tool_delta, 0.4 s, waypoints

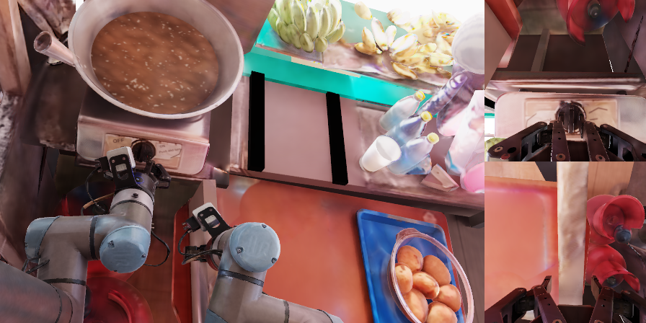R 214 923 249, -1 98 21, -100 0 -8, 65. L 45 892 445, 6 54 84, -100 0 7, 25. Camera 1065, 27 85 45, 95 -30 0

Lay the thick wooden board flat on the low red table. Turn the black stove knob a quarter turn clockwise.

R500500503500500500501 L500499503500500500499
